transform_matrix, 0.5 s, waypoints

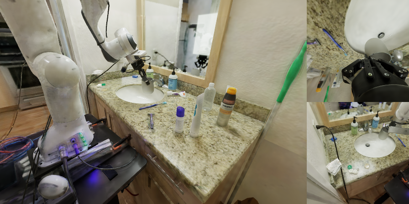R 493 27 107, 35 -29 -89, 66 75 2, 6. Camera -101 -568 383, 66 60 -45, 68 -74 1
matrix: -0.666 0.660 0.348 0.493 0.595 0.751 -0.285 0.027 -0.449 0.017 -0.893 0.107; gripper: 0.006

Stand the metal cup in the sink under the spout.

matrix: -0.553 0.748 0.367 0.539 0.686 0.659 -0.308 0.090 -0.472 0.082 -0.878 0.006; gripper: 0.000
